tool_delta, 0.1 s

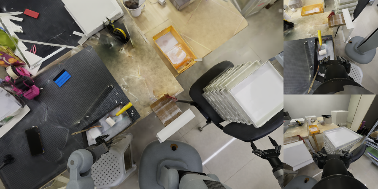R 643 1073 -76, -13 59 80, 99 1 15, 102. L -177 1092 -78, 25 93 28, 51 12 -85, 29. Camera 1200, 0 99 15, 100 0 0

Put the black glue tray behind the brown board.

L490502498500501498501
